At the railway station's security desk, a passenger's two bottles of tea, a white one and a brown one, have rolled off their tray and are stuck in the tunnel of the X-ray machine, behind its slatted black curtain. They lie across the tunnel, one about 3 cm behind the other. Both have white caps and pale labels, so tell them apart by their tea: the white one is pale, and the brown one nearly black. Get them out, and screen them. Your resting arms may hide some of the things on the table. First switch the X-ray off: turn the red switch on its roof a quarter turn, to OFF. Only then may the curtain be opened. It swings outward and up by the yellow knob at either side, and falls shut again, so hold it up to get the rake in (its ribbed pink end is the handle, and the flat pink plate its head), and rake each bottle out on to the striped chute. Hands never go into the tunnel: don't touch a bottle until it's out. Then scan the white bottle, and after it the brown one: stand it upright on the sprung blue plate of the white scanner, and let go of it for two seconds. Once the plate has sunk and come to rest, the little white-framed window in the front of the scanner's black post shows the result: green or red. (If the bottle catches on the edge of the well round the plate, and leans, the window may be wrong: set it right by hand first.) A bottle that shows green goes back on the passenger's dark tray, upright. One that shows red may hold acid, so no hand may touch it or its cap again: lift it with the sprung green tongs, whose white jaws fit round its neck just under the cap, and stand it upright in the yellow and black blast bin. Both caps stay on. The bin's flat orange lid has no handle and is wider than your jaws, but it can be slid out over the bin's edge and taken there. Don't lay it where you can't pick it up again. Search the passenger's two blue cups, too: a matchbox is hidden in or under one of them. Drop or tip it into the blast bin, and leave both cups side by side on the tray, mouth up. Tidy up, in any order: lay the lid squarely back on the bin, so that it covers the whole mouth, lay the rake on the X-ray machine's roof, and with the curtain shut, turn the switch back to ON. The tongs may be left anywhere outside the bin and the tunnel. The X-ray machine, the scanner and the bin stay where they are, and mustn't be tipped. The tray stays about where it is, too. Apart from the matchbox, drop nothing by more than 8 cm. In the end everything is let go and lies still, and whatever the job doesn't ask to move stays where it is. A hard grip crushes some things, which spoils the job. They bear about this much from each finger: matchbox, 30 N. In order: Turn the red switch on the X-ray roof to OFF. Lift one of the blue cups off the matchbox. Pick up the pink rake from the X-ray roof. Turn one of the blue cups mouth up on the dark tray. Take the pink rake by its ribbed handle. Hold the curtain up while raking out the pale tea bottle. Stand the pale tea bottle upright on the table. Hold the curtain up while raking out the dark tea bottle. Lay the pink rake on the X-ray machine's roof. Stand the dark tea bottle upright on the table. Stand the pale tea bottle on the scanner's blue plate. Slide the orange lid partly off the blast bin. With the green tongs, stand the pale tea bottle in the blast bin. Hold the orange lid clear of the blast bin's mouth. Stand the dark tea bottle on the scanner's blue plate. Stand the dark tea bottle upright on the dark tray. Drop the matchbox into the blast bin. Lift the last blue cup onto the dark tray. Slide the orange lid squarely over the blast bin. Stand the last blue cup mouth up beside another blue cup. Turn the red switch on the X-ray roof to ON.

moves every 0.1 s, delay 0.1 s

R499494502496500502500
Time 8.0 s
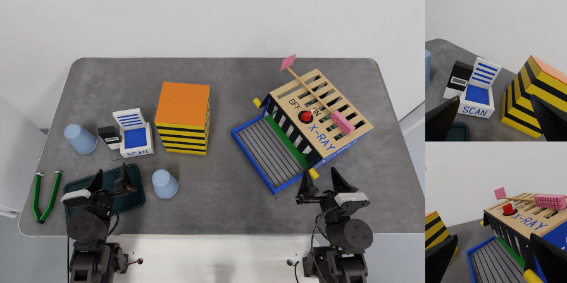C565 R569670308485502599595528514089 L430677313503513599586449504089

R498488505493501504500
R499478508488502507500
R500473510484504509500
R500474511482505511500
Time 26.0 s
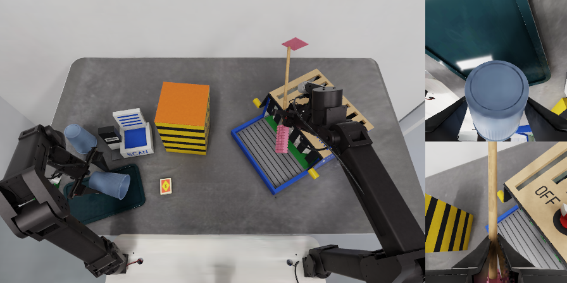C565 R546662346464570561591542506009 L416706308551585487513507599068

R473495494502505514492 L498508500501490488500
R469495492502505515492 L499509500501489488500
R473495493502505514492 L499508499501490489500
R473494494501505514492 L501509500501493491500
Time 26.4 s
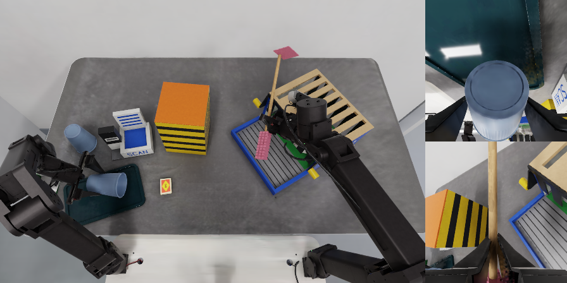C565 R535662341455564562583556502009 L413709309560580495501505600068

R471494494501506515492 L503511501501494492500
R474494494501504514492 L504510500500495493500
R474494494500504514492 L505507500500497494500
R470493492499504516492 L506506500500498495500
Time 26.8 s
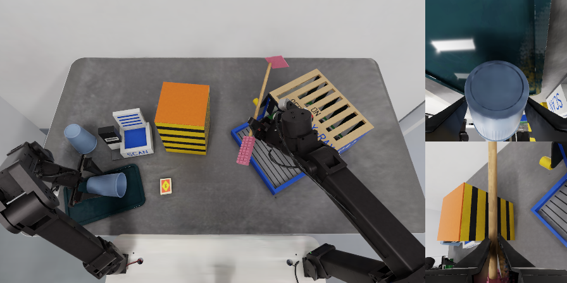C565 R523661337446556563570572496009 L411713309564577501494503600068

R473494493500503514492 L507505499500499495500
R473494493499503514492 L505504499499499496500
R471494493499504515492 L504502499
R473494494499503514492 L504502498
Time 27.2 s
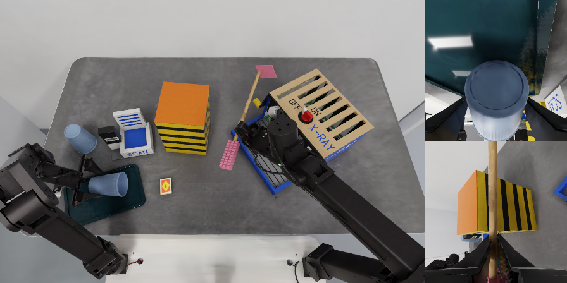C565 R513660332439550562558581492009 L412714309566575503493503600068

R473495494498503514492 L504502499499500498521
R472495494497503514492 L504502499499500498521
R478497495498502511492 L505501498499500497514
R483497497499502509492 L505499498499499497500
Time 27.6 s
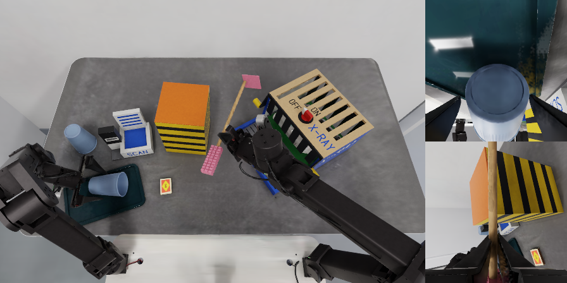C565 R500659327430541559541590486009 L412715309565576502493503600087

R485496498499503508492 L504498499
R490497500500502506492 L503498499
R497498503501502503492
R501498505 L502499500496503504500
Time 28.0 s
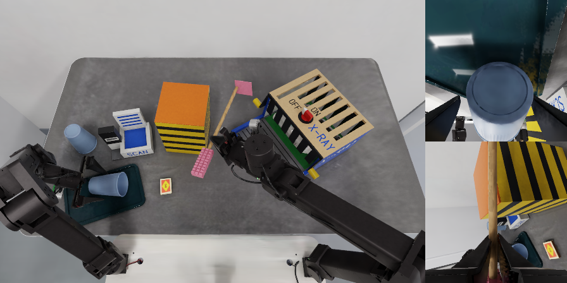C565 R496658325428536559532593482009 L413715309567574502493504600088

R501498504 L502499500493505509500
R501498504 L502500499490507514500
R501498504 L500499498489506517500
R501499503 L499499498490506519500
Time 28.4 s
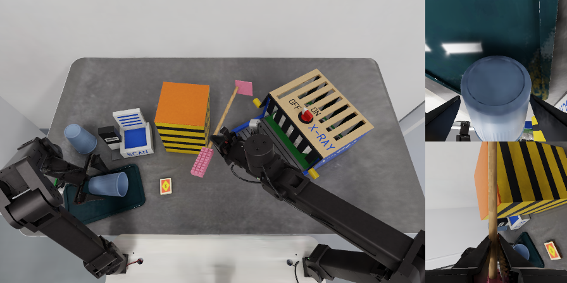C565 R496658326428536559531593482009 L415715309559580491499512599088

R501499502 L499499498491505521500
L498499499493504522500
L498500500495504523500
L497500500497503523500
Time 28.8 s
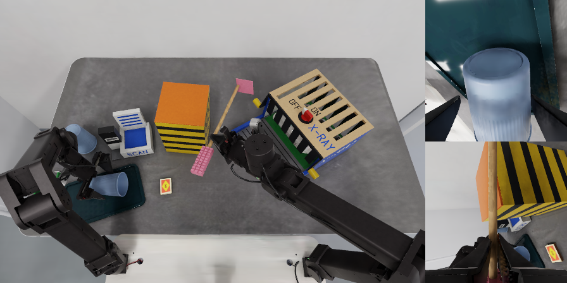C565 R496658326428535560532593483009 L416715308537590477504523597088

L497500501499502524500
L497499502501501524500
L497499502503501524500
L496499503505500524500
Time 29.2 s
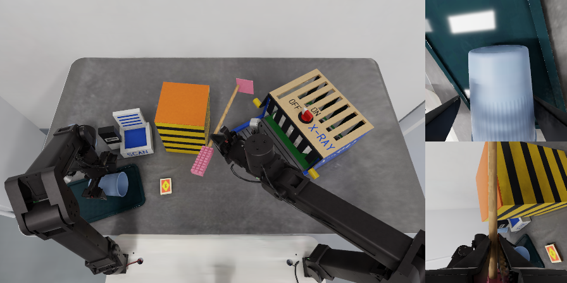C565 R496658326428535560532593483009 L417716307510596474502526597088

L496498504507499524500
L496498504509499523500
L496498505511499523500
L496497505513498522500
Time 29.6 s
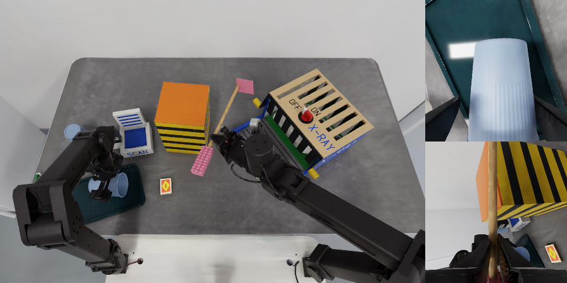C565 R496658326428535560532593483009 L417717307487597479498521598088

L497496506515498521500
L497496506516498519500
L497496507517498517500
L496496507512498511500
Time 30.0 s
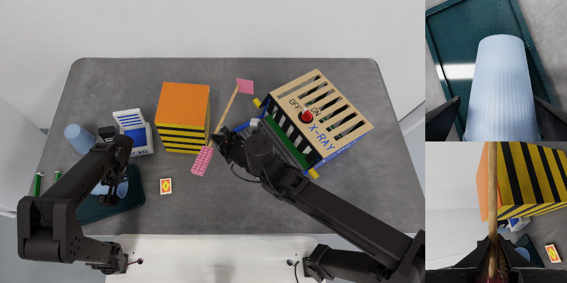C565 R496658326428535560532593483009 L417717307462593495496504600088

L496496507507498506500
L496497505504498503500
L496497504503499503500
L496497504503500503500
